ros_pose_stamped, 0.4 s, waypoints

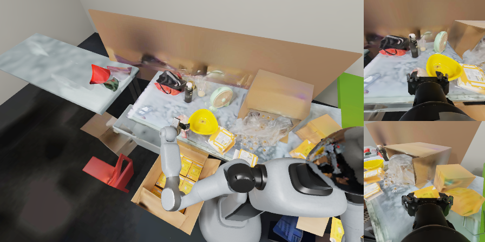R 296 -466 173, 74 30 -60, 37 -93 -1, 102. L 451 480 178, 73 -27 -63, -37 -93 -1, 79. Camera -168 447 1224, 51 4 -86, 9 -100 0
right_pose: {position: {x: 0.2959, y: -0.4665, z: 0.1725}, orientation: {x: -0.880, y: -0.165, z: -0.438, w: 0.087}}
right_gripper: {position: 0.1018}
left_pose: {position: {x: 0.4513, y: 0.4802, z: 0.1782}, orientation: {x: 0.887, y: -0.171, z: 0.423, w: 0.073}}
left_gripper: {position: 0.0790}

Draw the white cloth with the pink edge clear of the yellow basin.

left_pose: {position: {x: 0.4855, y: 0.5138, z: 0.1502}, orientation: {x: 0.910, y: -0.157, z: 0.379, w: 0.051}}
left_gripper: {position: 0.0584}
